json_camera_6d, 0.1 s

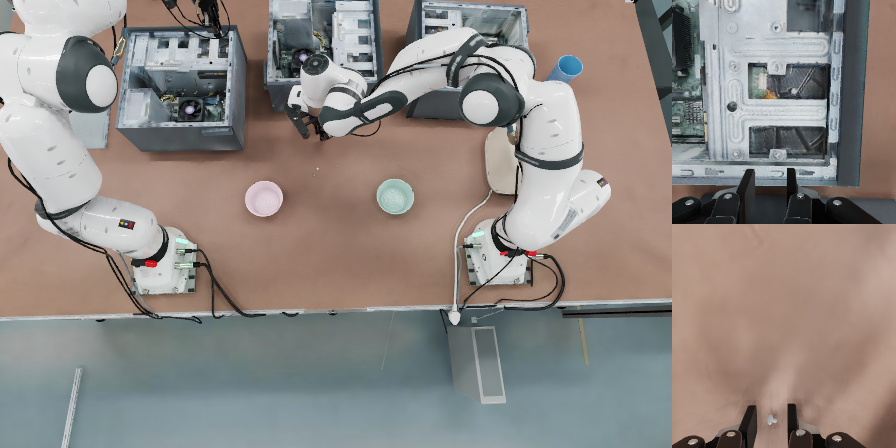R -53 -311 1256, -1 26 96, -53 -82 22, 26. L -361 -591 1103, -1 26 96, -4 -96 26, 26. Camera 1144, 1 -26 -97
{"right": {"position": [-0.053, -0.311, 1.256], "rotation": [-0.847, 0.510, -0.149, -0.531, -0.819, 0.217], "gripper": 0.026}, "left": {"position": [-0.361, -0.591, 1.103], "rotation": [-0.999, 0.033, -0.015, -0.036, -0.964, 0.264], "gripper": 0.026}}

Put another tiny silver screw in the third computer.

{"right": {"position": [-0.052, -0.312, 1.255], "rotation": [-0.848, 0.509, -0.148, -0.530, -0.820, 0.218], "gripper": 0.026}, "left": {"position": [-0.361, -0.591, 1.103], "rotation": [-0.999, 0.032, -0.015, -0.034, -0.964, 0.263], "gripper": 0.026}}
